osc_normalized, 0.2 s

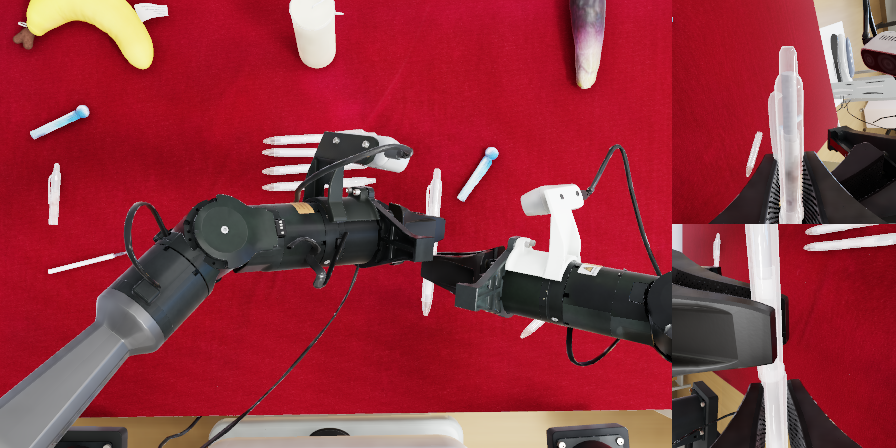R 245 -107 211, 19 80 -58, 13 -60 -79, 10. L 284 -97 219, 6 -85 -53, -22 -53 82, 10. Camera 257 -10 853, 5 0 -100, -2 -100 -1

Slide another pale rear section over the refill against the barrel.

[0.000, 0.000, 0.000, 0.000, 0.000, 0.000, 1.00, 0.025, -0.003, 0.015, 0.000, 0.000, 0.000, 1.00]
